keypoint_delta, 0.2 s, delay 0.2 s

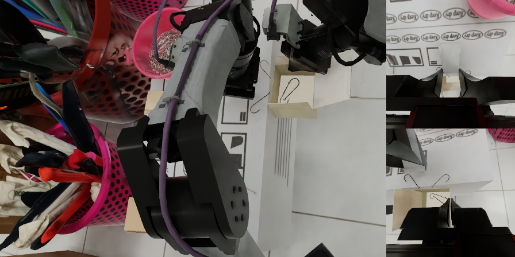R -147 725 307, -86 51 7, 15 12 98, 2. L -230 657 258, -47 88 3, 14 4 99, 42. Camera 697, -45 86 24, 89 46 0

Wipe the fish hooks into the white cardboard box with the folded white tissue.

R500500500501500504499499496 L468483479497501459508504541
